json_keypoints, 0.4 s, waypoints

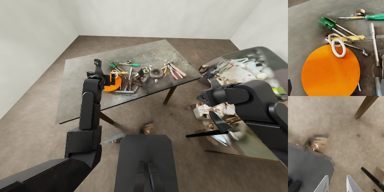R 415 -257 251, 39 15 -91, 35 -94 0, 20. L 594 276 217, 86 10 -50, 2 -99 -16, 99. Base. Camera 219 25 604, 50 0 -87, 0 -100 0
{"right": {"points": [368.0, -274.1, 360.0, 408.4, -237.8, 251.1, 422.2, -275.2, 251.1]}, "left": {"points": [491.3, 263.6, 277.6, 595.6, 216.9, 207.6, 593.2, 334.6, 227.3]}, "base": [0.0, 0.0, 0.000]}

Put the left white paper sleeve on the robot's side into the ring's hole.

{"right": {"points": [368.2, -274.1, 360.1, 408.5, -237.9, 251.1, 422.3, -275.4, 251.1]}, "left": {"points": [491.4, 263.4, 277.6, 595.6, 216.9, 207.3, 593.1, 334.5, 227.1]}, "base": [20.5, 1.2, 0.005]}
